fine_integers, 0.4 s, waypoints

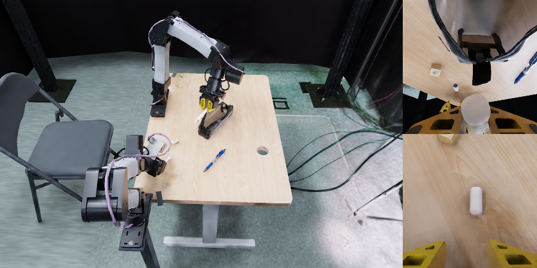R 47 -80 38, 33 61 -72, 88 -47 0, 33. L 232 135 134, -25 -44 -86, 88 -48 -1, 12. Camera 241 -775 953, -2 68 -73, 100 4 0
4653,-8022,3797,-22362,-13455,-8960,3251,23161,13457,13449,24164,14315,-6612,1181

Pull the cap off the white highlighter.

5068,-7675,4455,-22307,-12988,-9555,3284,23092,13350,13549,24200,14240,-6637,0
